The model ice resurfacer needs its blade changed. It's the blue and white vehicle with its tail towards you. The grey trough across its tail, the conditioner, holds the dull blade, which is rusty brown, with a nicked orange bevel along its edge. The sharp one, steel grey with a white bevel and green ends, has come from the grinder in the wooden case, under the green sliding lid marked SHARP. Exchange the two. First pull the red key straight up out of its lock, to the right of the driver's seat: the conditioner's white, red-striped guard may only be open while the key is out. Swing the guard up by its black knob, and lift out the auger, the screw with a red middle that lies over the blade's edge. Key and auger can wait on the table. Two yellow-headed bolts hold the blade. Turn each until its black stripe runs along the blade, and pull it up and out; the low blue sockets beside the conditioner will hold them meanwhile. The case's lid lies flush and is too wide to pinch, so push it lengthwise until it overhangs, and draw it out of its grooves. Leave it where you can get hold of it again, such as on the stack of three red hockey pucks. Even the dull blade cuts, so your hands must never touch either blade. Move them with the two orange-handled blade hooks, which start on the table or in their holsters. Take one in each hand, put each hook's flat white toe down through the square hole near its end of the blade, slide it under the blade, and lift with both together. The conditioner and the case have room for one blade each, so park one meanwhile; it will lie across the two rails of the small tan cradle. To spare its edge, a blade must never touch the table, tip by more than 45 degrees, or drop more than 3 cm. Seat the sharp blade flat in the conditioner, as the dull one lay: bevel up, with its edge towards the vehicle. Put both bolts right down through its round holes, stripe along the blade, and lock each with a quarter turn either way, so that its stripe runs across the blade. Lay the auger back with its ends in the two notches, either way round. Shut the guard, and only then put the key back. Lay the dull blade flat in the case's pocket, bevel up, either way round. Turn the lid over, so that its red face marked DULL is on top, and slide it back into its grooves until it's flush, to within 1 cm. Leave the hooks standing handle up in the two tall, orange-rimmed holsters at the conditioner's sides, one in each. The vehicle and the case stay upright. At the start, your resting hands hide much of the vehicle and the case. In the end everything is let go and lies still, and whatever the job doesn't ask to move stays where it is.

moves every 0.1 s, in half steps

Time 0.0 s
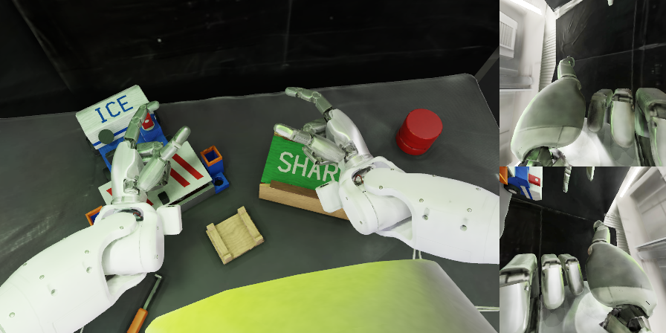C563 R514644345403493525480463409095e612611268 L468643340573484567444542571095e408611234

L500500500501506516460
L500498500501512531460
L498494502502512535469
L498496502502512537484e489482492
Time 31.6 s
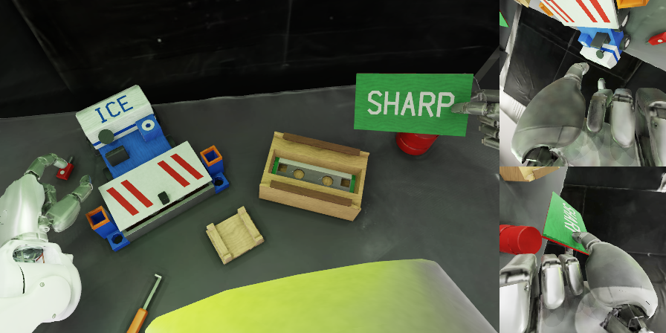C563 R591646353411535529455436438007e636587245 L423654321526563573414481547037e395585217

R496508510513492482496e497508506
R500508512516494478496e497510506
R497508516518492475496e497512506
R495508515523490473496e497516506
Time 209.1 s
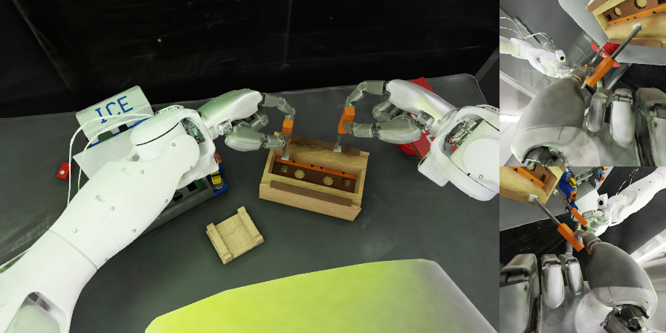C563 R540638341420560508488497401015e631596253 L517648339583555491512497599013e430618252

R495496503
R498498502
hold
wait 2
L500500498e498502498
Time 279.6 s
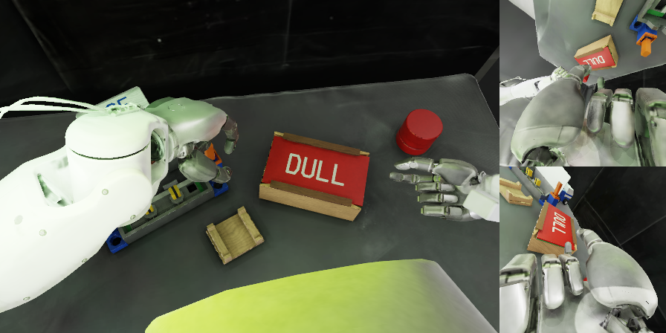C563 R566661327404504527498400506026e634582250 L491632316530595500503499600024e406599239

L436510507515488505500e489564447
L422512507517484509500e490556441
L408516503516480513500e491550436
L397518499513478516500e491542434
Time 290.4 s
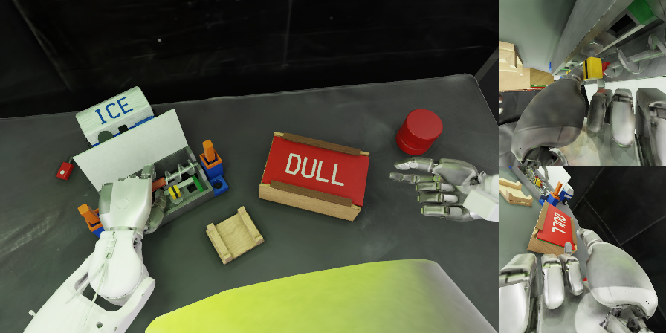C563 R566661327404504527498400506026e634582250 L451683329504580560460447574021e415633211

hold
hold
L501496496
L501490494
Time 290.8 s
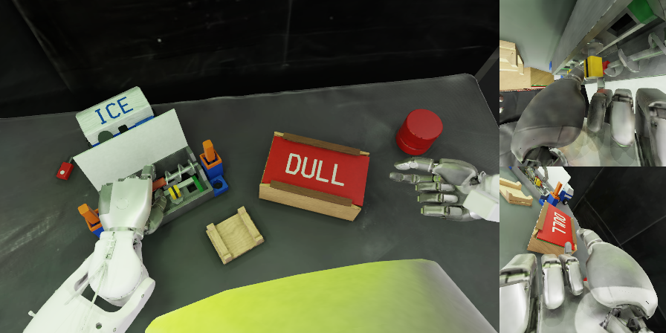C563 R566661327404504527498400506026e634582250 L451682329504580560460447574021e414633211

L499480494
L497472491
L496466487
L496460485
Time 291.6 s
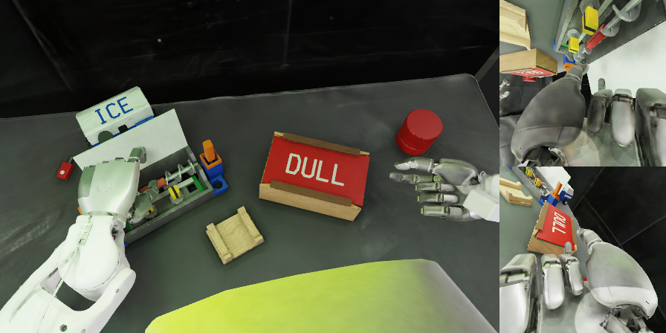C563 R566661327404504527498400506026e634582250 L451662328511583554463453580035e408626210

L494396548478526488500
L494398548478526488500
L497440528489514494500
L501482508
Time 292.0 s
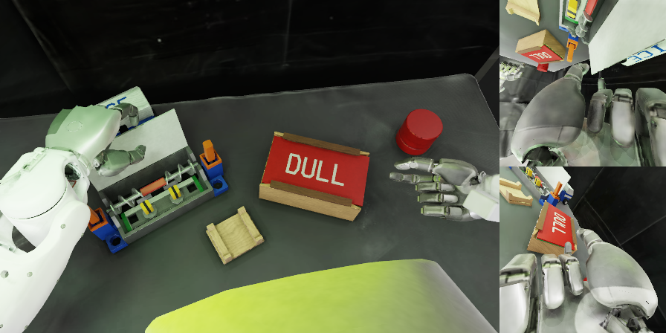C563 R566661327404504527498400506026e634582250 L450647336523588542472465589036e407621218

hold
hold
hold
L491504507495498495500e501500506
L469508525482492485500e508498524
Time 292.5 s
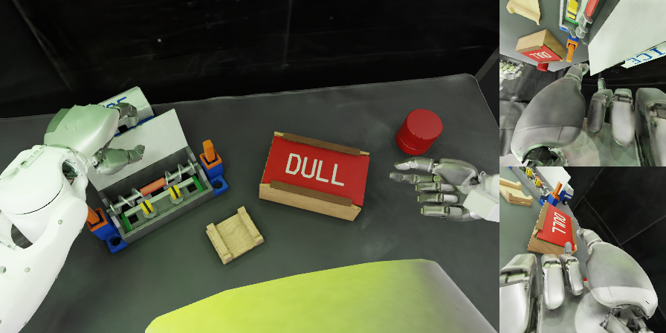C563 R566661327404504527498400506026e634582250 L448648337525589538470470590036e407621220

L453508541472486475500e515496543
L456498543469486466500e518494552
L472490536475490467500e518492550
L486488524486496477500e513492533
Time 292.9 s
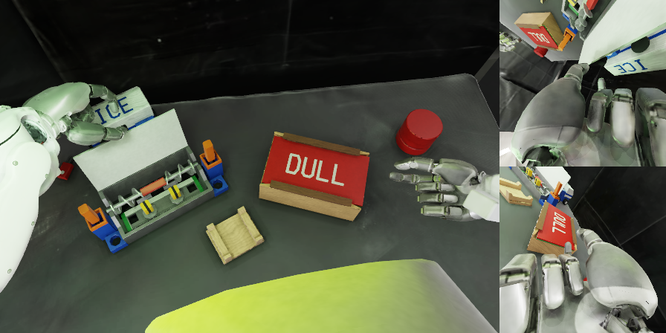C563 R566661327404504527498400506026e634582250 L440648344541588524458495591036e410620228

L496494510493500491500e506496515
hold
hold
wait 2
L502512498
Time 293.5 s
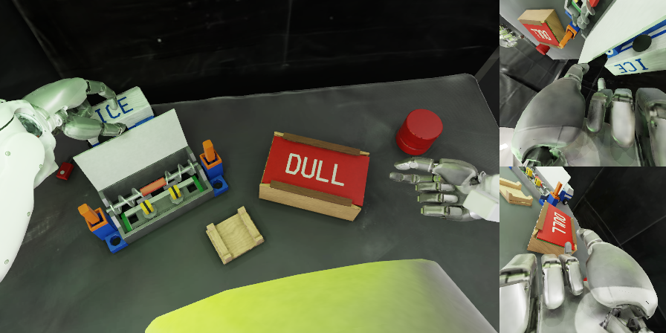C563 R566661327404504527498400506026e634582250 L440648345544587521458499591036e411620230

L502524498
L502528498500498500500
L502524498
L505524495
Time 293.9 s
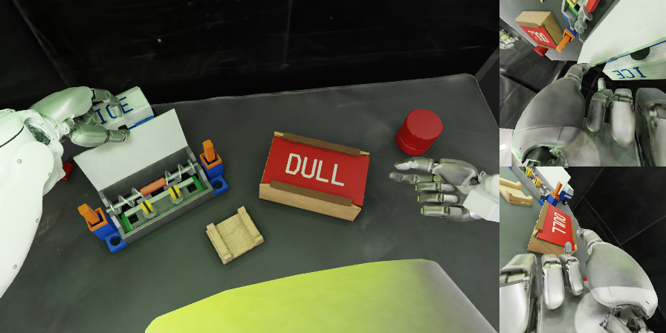C563 R566661327404504527498400506026e634582250 L441653345544587522457499590036e411622229

L505526493
L505516497
L508504489508500503495
L512498480513500506495
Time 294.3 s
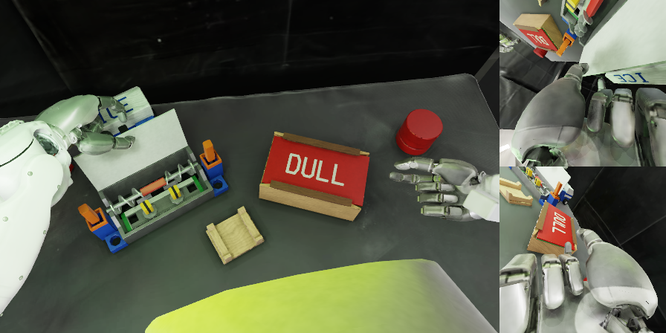C563 R566661327404504527498400506026e634582250 L443655343543587525457495590035e411623226

L510502479511500506500
L510502479511500506500
L512504476513500506500
L513506474513500506500
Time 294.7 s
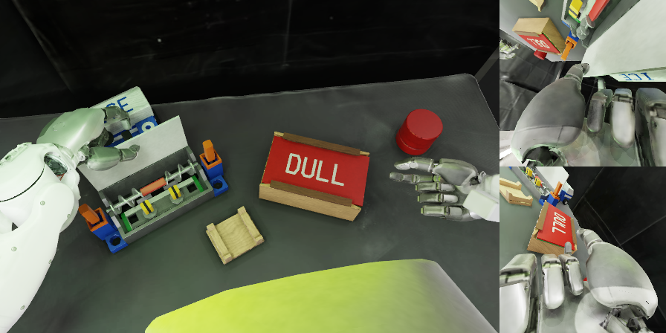C563 R566661327404504527498400506026e634582250 L445655339540586533458486589034e409624221

L510506477511500506500
L510508479513500508500
L512510478515500509500
L514512476513500506500
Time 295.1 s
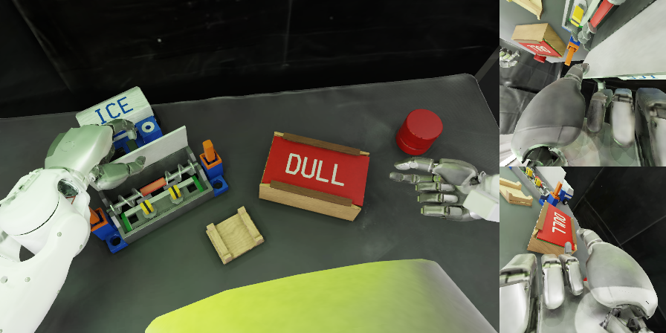C563 R566661327404504527498400506026e634582250 L448656334535584543459473587033e407624214

L512512476513500506500
L507508483509500506500
L507510485509500506500
L511514482513500506500
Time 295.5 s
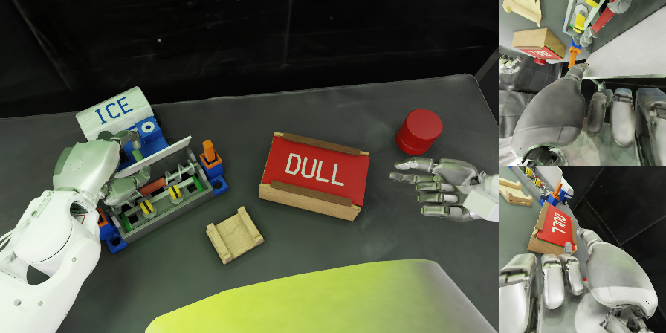C563 R566661327404504527498400506026e634582250 L450658330531581550460463584033e406624209

L512518480513500506500
L512518480513500506500
L508512487510500504500
L506516489506500503500
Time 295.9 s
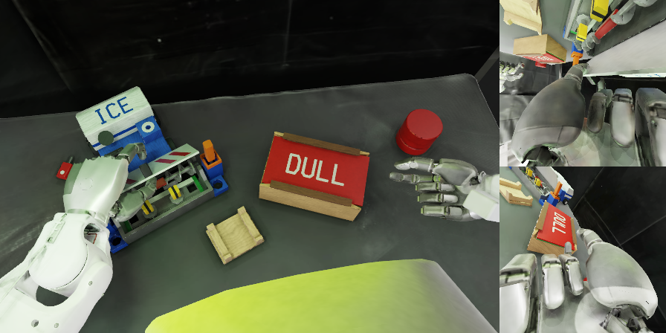C563 R566661327404504527498400506026e634582250 L452661327528578556462455581033e407625206

L508520487506500503500
L509524485506500503500
L509524485506500503500
L506516491
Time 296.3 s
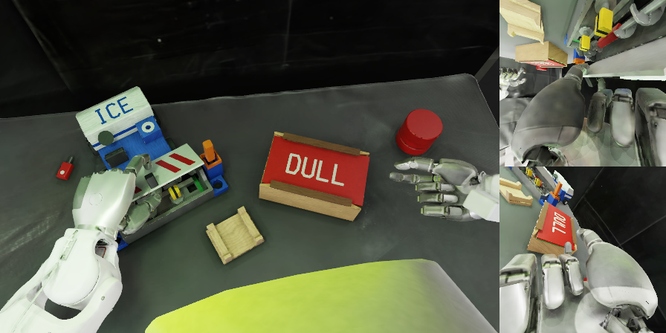C563 R566661327404504527498400506026e634582250 L454666324527576559463451579033e407626204

L505516493504500501500
L505522493508500503500
L506528491508500503500
L505522493
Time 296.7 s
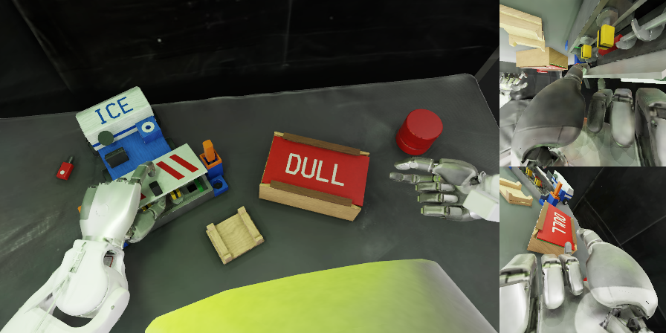C563 R566661327404504527498400506026e634582250 L455670322526574563463447577033e409628203

L503522494504500503500
L503526494508500503500
L503526494508500503500
L503524496
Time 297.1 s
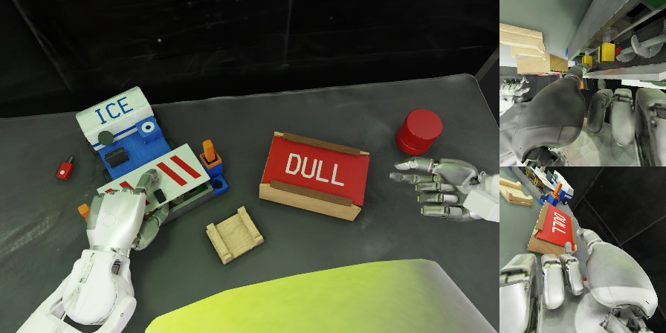C563 R566661327404504527498400506026e634582250 L455676322524571566464443574033e411630203

L500522498504500503500
L500516500504500501506
L500510500502500500506
L505504495
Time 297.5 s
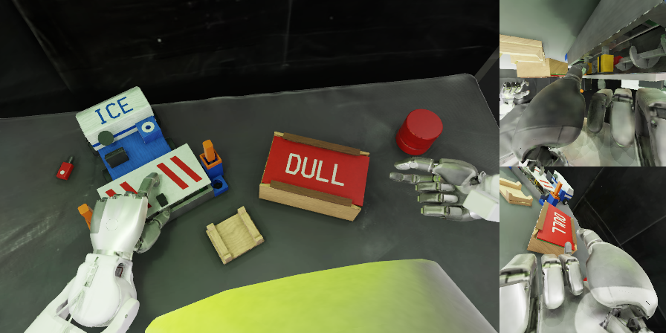C563 R566661327404504527498400506026e634582250 L455679321523570567465442573035e412632203

L508502489
L508496487e488486500
L509492485e486484500
L507482485
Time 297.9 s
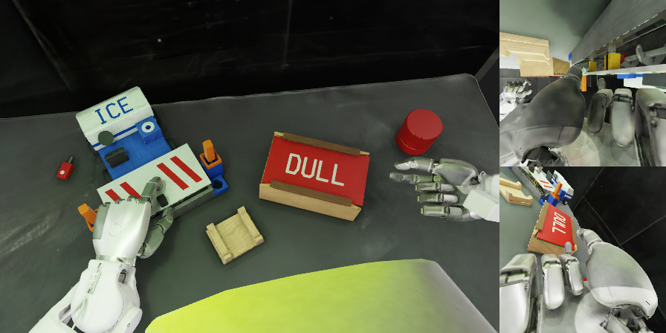C563 R566661327404504527498400506026e634582250 L457677319523570567465442573035e410630202

L509476483
L509462481
L512450476
L512440476
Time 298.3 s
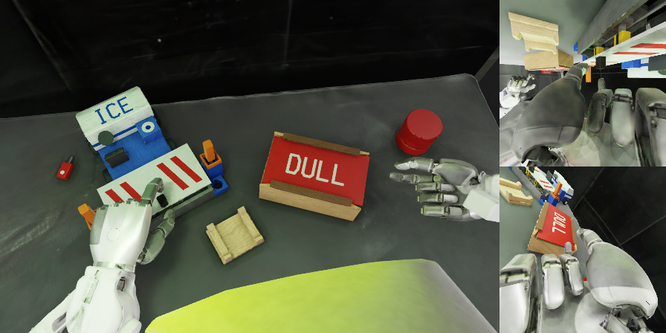C563 R566661327404504527498400506026e634582250 L460668314523570567465442573035e407625200

L512436478
L506464489
L500494498e501502492
Le505506493
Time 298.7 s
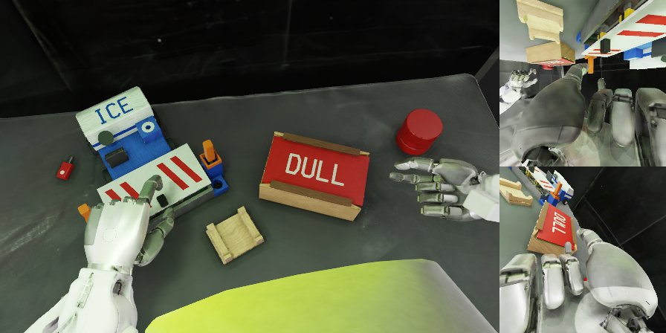C563 R566661327404504527498400506026e634582250 L461661312523570567465442573035e405622198

hold
hold
hold
L488498512502498500500e504504503
L454492547502484498500e512520510
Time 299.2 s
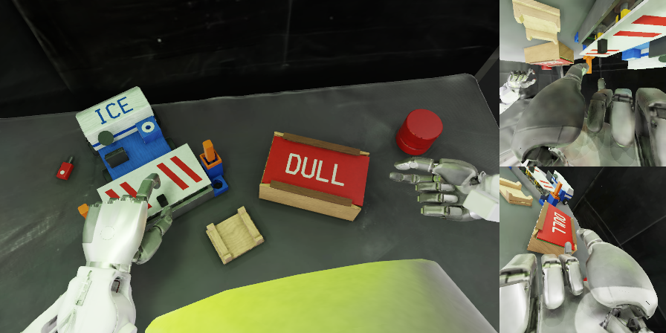C563 R566661327404504527498400506026e634582250 L458661315521570568463441572035e406624199

L407484584501468494500e529540521
L365482603500454486500e542554529
L337490600496446475500e554560540
L322508583490440464500e565560547
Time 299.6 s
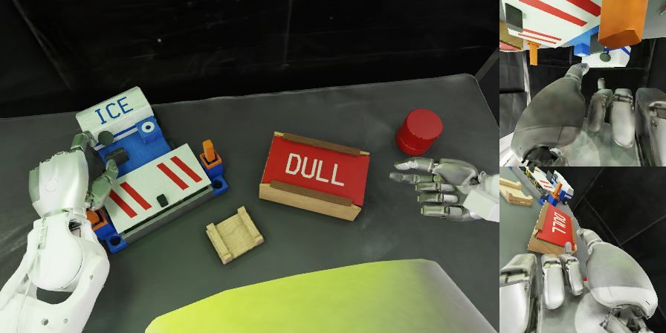C563 R566661327404504527498400506026e634582250 L426659335505570571432450554035e415635205

L331536553486442453500e573556551
L360570523485448445500e577548551
L406596502484456440500e573538547
L451602490483468442500e564528541
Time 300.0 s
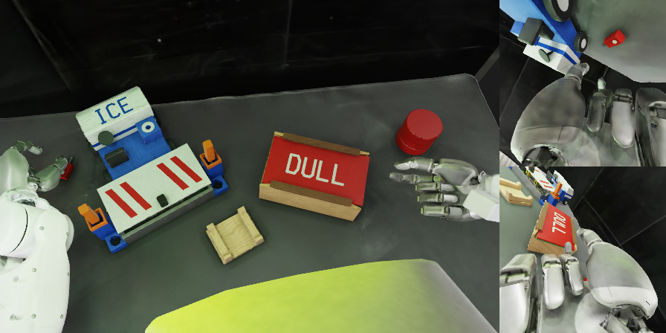C563 R566661327404504527498400506026e634582250 L400673339507576564405485529035e429644215

L484586487488478453500e552518531
L501554492495488471500e531510519
L504518499498496489500e511504508
hold
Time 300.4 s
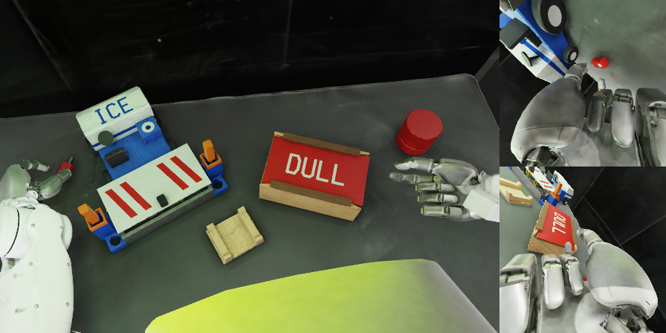C563 R566661327404504527498400506026e634582250 L398686337519577561402509519035e436646219

hold
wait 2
L499512504
L501522508
L503518509
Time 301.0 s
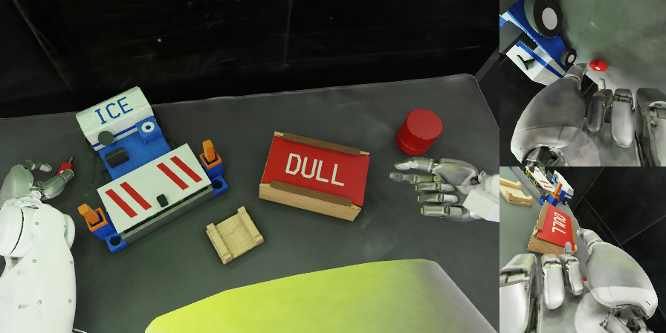C563 R566661327404504527498400506026e634582250 L398689338519577561402509519035e437646221

L503516507
L501518506e520502515
L501514506e520504514
L505510507
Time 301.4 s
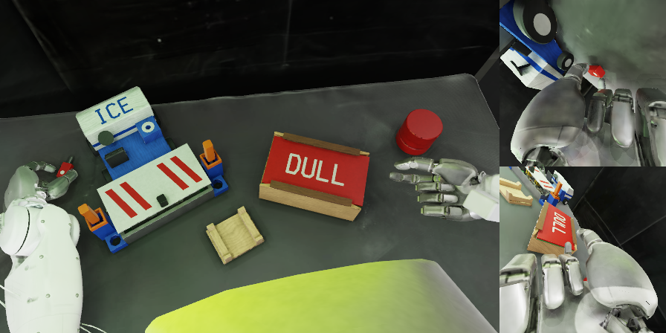C563 R566661327404504527498400506026e634582250 L398692340519577561402509519035e439646223

L501504504
L500502502
L500502500502500500463
L500500500502500500463
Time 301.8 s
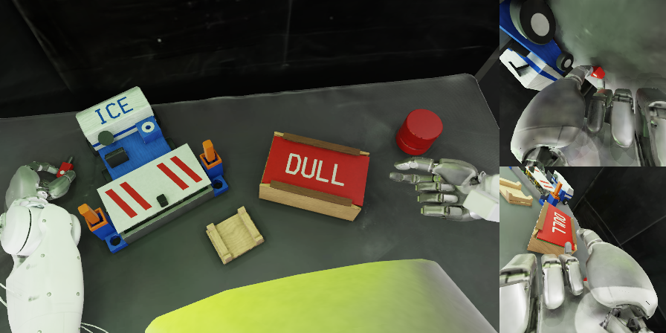C563 R566661327404504527498400506026e634582250 L398692340518577561402509519018e440646224

L500500500500500498484
L500500500500500498484
L500500500500500500484
L500494500
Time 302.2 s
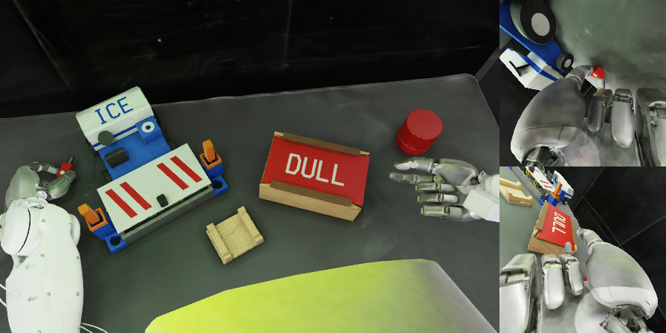C563 R566661327404504527498400506026e634582250 L398692340519577561402509519018e439646223

L500488500
L500480500
L500472498
L500462498
